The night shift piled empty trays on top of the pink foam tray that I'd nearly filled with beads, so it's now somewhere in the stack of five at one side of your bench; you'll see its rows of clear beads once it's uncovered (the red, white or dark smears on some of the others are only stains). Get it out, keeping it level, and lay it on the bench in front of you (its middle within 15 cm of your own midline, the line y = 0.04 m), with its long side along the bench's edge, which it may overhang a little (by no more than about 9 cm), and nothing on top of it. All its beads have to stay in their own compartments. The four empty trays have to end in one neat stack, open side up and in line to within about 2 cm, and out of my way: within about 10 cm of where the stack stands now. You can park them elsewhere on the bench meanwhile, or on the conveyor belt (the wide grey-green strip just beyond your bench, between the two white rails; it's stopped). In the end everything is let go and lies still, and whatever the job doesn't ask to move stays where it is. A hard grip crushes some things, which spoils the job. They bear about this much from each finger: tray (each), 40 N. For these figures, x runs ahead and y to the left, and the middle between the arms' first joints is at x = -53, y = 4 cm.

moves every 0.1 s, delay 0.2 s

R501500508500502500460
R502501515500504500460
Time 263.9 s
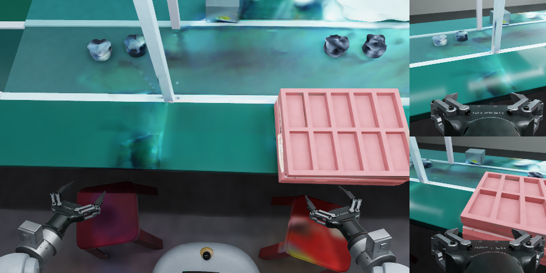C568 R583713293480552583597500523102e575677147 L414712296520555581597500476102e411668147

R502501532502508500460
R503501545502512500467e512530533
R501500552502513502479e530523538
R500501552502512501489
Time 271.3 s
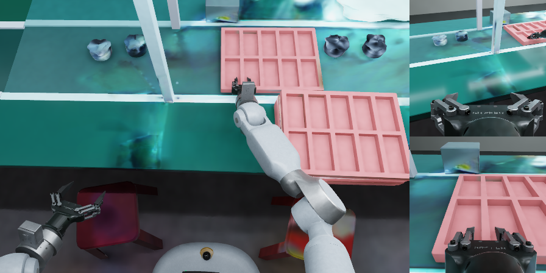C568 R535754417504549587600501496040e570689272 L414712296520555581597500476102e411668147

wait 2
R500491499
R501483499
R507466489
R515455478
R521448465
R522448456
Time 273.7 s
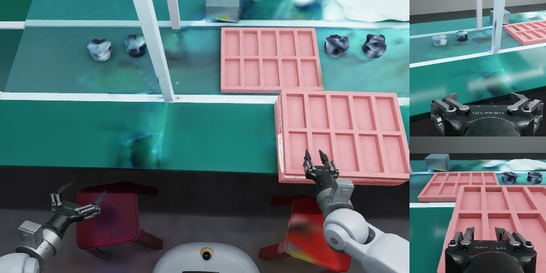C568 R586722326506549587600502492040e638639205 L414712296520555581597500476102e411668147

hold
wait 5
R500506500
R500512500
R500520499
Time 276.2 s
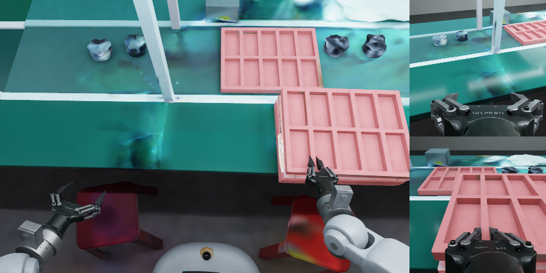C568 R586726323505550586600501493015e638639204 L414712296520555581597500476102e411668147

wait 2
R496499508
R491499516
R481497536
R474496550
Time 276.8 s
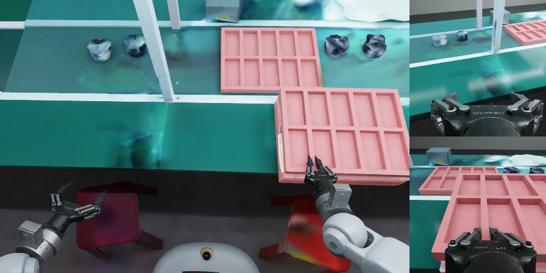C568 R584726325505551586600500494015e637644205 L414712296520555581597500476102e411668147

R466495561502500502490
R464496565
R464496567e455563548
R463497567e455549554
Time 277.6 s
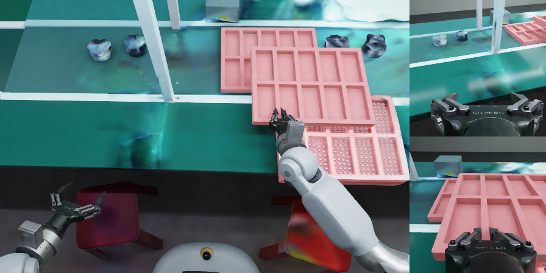C568 R560725371504550586600501495015e610689232 L414712296520555581597500476102e411668147

R465501564
R463500564e458489559
R468505557e462485552
R473508551
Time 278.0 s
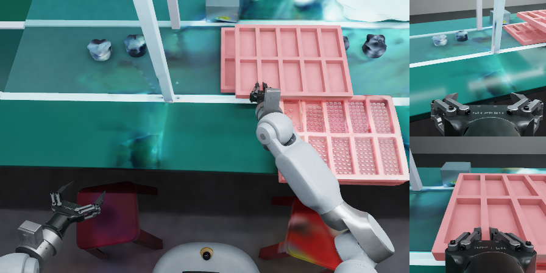C568 R546725396503549587600502496015e593692254 L414712296520555581597500476102e411668147

R482525535
R488537523
R497547509
R501545503
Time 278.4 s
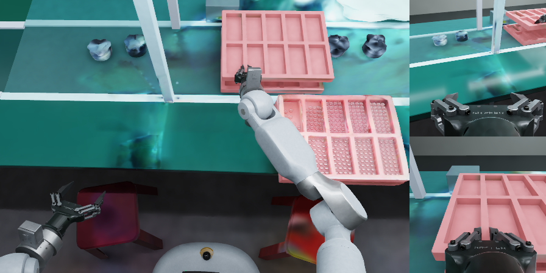C568 R535730415503549587600502496015e580687270 L414712296520555581597500476102e411668147

R500532500
R500522498
R499508500500499500526
R498503500501499500526
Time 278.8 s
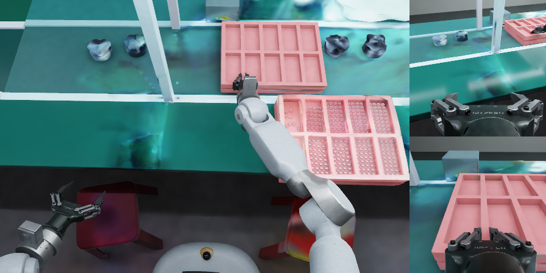C568 R536745416504550587600501495015e574688272 L414712296520555581597500476102e411668147

R500501500501500499521
R500502499500500499506
R499502499
R499502499
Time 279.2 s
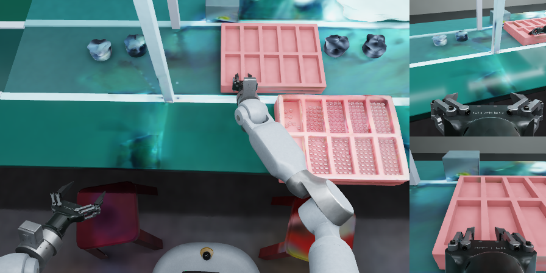C568 R536746417503549587600501496040e574688272 L414712296520555581597500476102e411668147

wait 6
R500492500
R500485499
R510474493
R521470487
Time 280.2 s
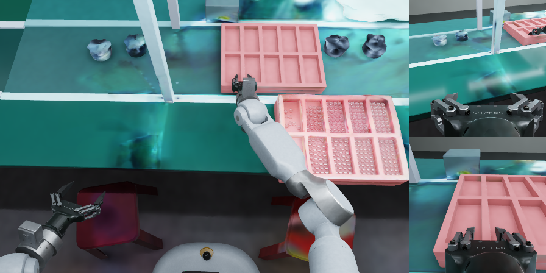C568 R535745416503549587600500496040e575688271 L414712296520555581597500476102e411668147

R537471475
R545474465
R554479460
R553481459
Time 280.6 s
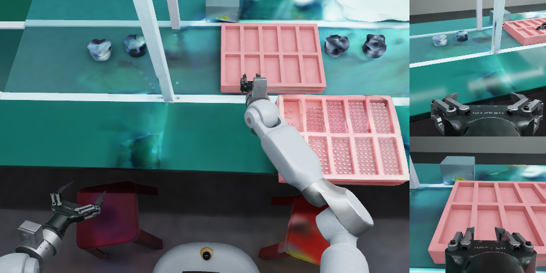C568 R545736408503550587600501496040e587689264 L414712296520555581597500476102e411668147

R553485457
R554488457
R555492456
R555494457
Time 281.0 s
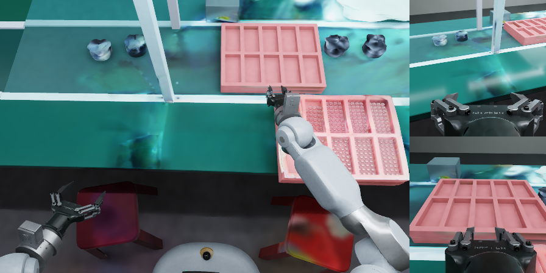C568 R566731390503549587600501496040e607686246 L414712296520555581597500476102e411668147

R555497456
R555497456499501500500
R556498456
R555497457
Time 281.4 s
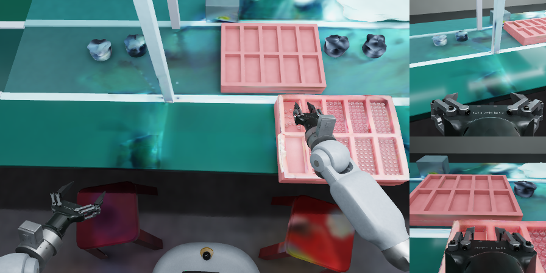C568 R587730372503549587600502496040e623675226 L414712296520555581597500476102e411668147

R556498456
R556498456
R551499460e517439480
R546500464e511441491
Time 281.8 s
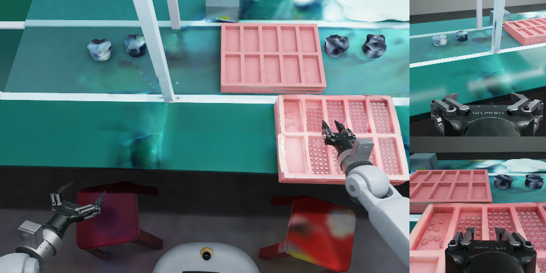C568 R608729354503549587600503495040e635654212 L414712296520555581597500476102e411668147

R532500474
R523500483
R510499493
R504501497
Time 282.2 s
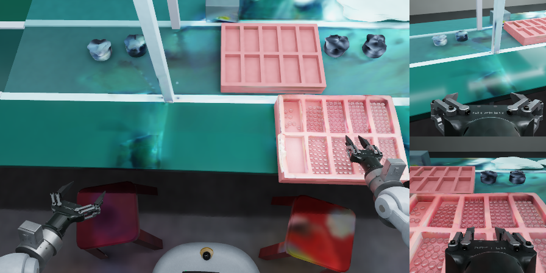C568 R624729341504550587600502495040e639634208 L414712296520555581597500476102e411668147

hold
hold
hold
hold
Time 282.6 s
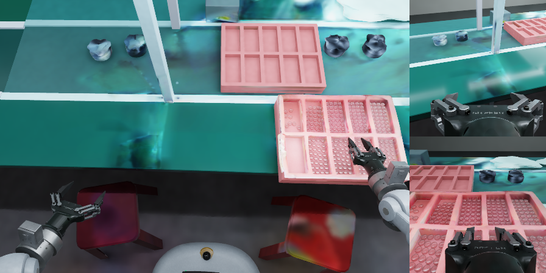C568 R625729340504550587600501495040e639632208 L414712296520555581597500476102e411668147

hold
R501504501
R501509501
R502516502501499500500
R502518502
R503517501
R501511502
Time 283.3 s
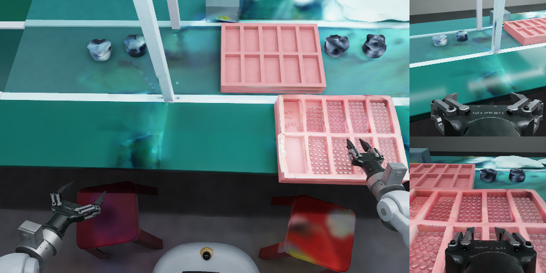C568 R625734340503549587600501496040e639636207 L414712296520555581597500476102e411668147

R501504502500500500467
R500501501500500500467
R500499501500500500477
R500499501500500500492
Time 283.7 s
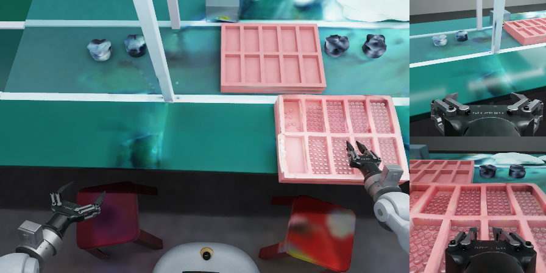C568 R626738340503550587600501496023e638642206 L414712296520555581597500476102e411668147

R500499501500500500492
R500499501500500500492
R500493501
R500487501
R500483501
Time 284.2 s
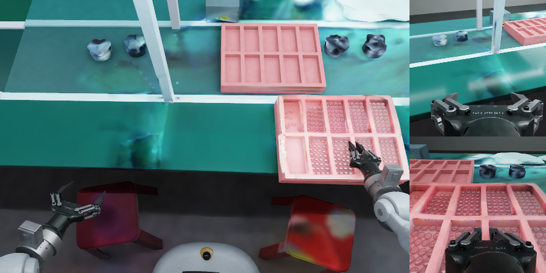C568 R626738340503550587600501496015e638641206 L414712296520555581597500476102e411668147

R499479503
R499484504
R499491504
R499496503
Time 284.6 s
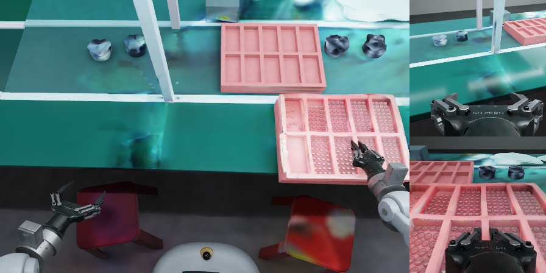C568 R626733339503551586600501496015e639635207 L414712296520555581597500476102e411668147

R500496503
R500496503
R500496503
R500496502
R500497501
hold
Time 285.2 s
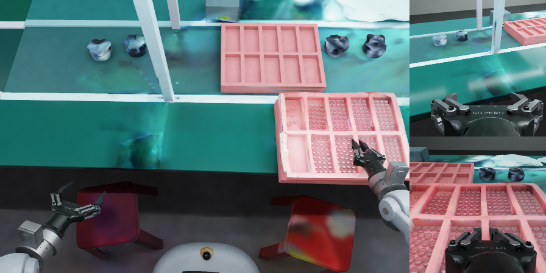C568 R626732340503550586600501496015e639634207 L414712296520555581597500476102e411668147

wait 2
R494499500
R488500500
R474500499
R464500498
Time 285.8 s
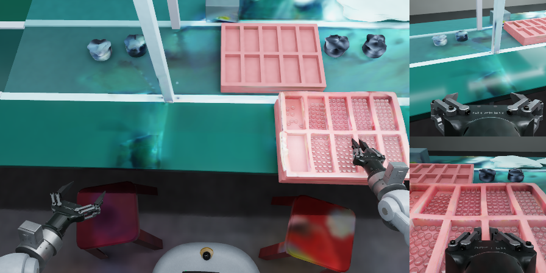C568 R625731340504550587600501496015e639635207 L414712296520555581597500476102e411668147

R449500498
R442500497
R435500496
R435499497e487547493
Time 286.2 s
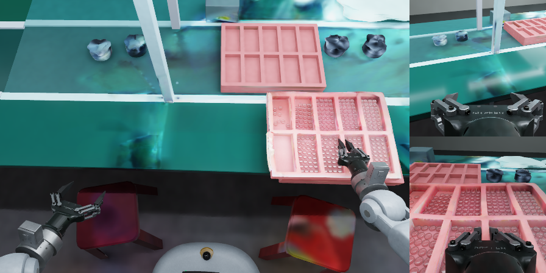C568 R611732340505550586600499495015e638641206 L414712296520555581597500476102e411668147

R435500497e483552494
R436498497
R436498497
R434498497
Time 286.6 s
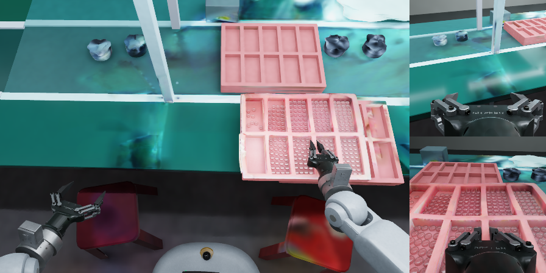C568 R588732339505550586600499495015e633659205 L414712296520555581597500476102e411668147

R435498497
R435498497e462552505
R435498497e458551506
R435499496
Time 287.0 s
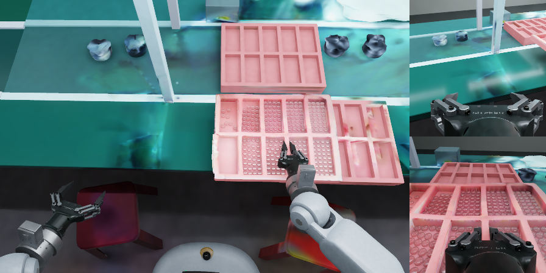C568 R565732338505550586600499495015e622677208 L414712296520555581597500476102e411668147

R435498497
R434498497
R435499496
R437500496
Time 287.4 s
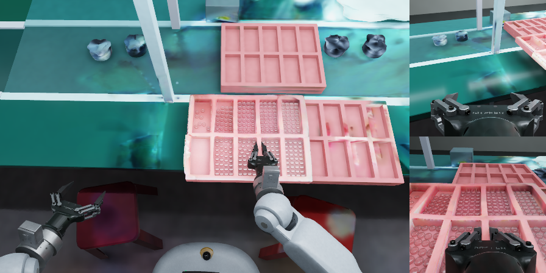C568 R541732338504550587600500495015e606695212 L414712296520555581597500476102e411668147

R444503497
R451507497
R463516497
R470522498
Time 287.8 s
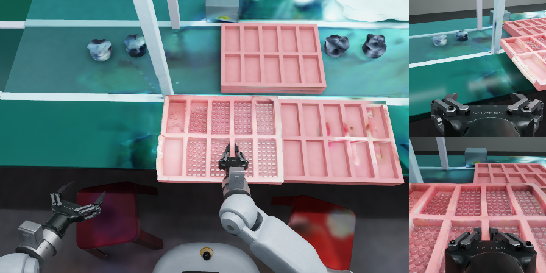C568 R519732337504550587600501495015e590705218 L414712296520555581597500476102e411668147

R482531498
R489536499
R495532498
R496524497
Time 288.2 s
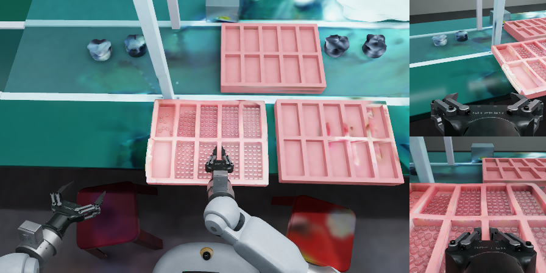C568 R510742338503549587600502495015e582708219 L414712296520555581597500476102e411668147

R495514498
R495510498
R495504498501500500526
R494501498501500500526
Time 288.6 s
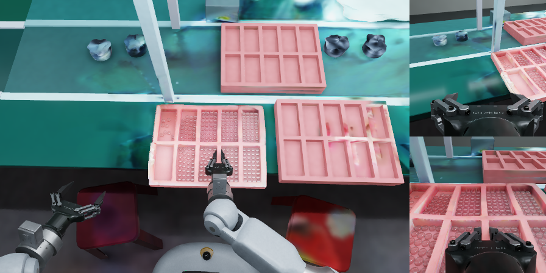C568 R510750337504550587600501495015e582708219 L414712296520555581597500476102e411668147

R494502497499499500520
R496504497499499500506
R496503497
R496503497
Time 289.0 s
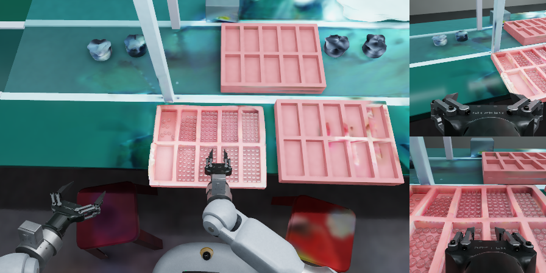C568 R510750338504549587600501494040e581709219 L414712296520555581597500476102e411668147

R497502497
R498502498
R498501499
hold
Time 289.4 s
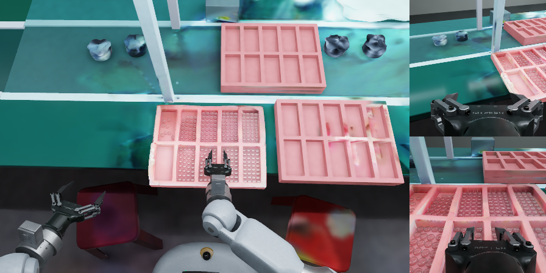C568 R509751337504549587600501495040e581709219 L414712296520555581597500476102e411668147

hold
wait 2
R501492501
R501484501
R505477516
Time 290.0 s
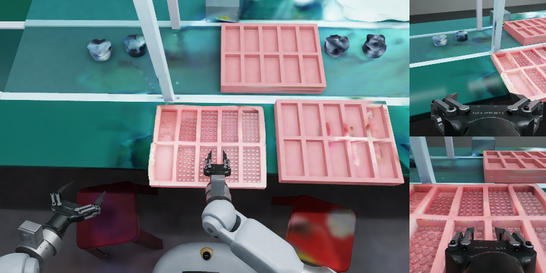C568 R509751337504549587600501495040e581709219 L414712296520555581597500476102e411668147

R510476531
R518478553
R521483566
R526488574
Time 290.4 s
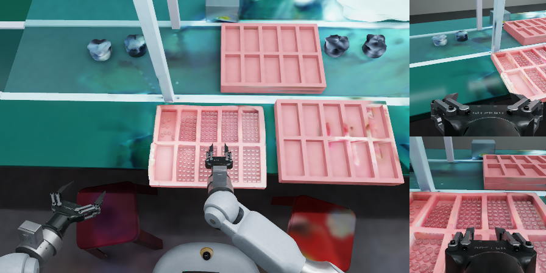C568 R510744344503550587600501496040e581708224 L414712296520555581597500476102e411668147

R526490574
R527492574500501499500
R527492574
R527492574
